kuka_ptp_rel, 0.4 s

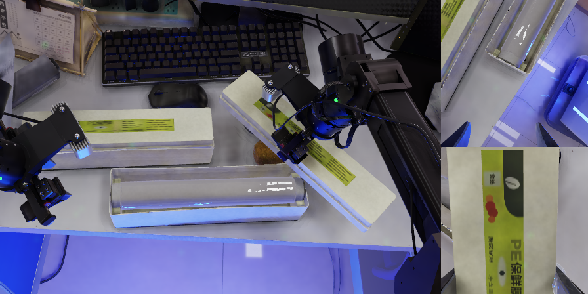R joints 7 110 100 -62 -10 -35, 435 -223 137, 27 21 -94, 67 -74 3, 70. L joints -17 87 83 -61 18 39, 326 153 194, 23 -40 -89, -87 -50 0, 52. Camera 9 -11 848, 49 -10 -87, -5 -100 8

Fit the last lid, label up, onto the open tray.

R: PTP_REL {A1 5.71, A2 -0.91, A3 -0.65, A4 -0.46, A5 -0.84, A6 -6.11}
R: GRIP(28.9)
